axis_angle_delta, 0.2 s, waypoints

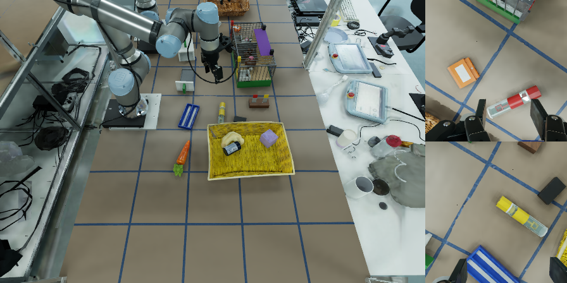R 426 -344 236, 6 -2 -100, 51 -86 5, 88. L 504 333 230, 6 -2 -100, -83 -55 -4, 52. Camera 428 -1120 979, 0 50 -87, 100 0 0

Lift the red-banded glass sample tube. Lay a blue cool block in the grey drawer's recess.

right position: -7.1 -3.2 -8.5; rotation: 0.00 0.08 1.00 23.5
left position: -2.7 5.0 -8.1; rotation: 0.04 0.04 -1.00 28.5; gripper: 5.2
